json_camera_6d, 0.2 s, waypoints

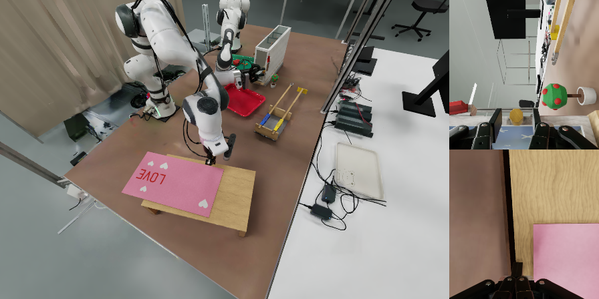R -55 59 854, -1 58 81, -26 79 -56, 0. L 276 -558 1282, 97 -21 13, 1 59 81, 42. Camera 864, -2 -59 -81
{"right": {"position": [-0.055, 0.059, 0.854], "rotation": [0.967, 0.213, -0.144, -0.257, 0.786, -0.563], "gripper": 0.000}, "left": {"position": [0.276, -0.558, 1.282], "rotation": [0.244, 0.782, -0.573, 0.015, 0.588, 0.809], "gripper": 0.042}}

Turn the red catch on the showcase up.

{"right": {"position": [-0.054, 0.082, 0.843], "rotation": [0.963, 0.208, -0.170, -0.268, 0.783, -0.561], "gripper": 0.000}, "left": {"position": [0.275, -0.558, 1.282], "rotation": [0.238, 0.783, -0.574, 0.018, 0.587, 0.809], "gripper": 0.042}}
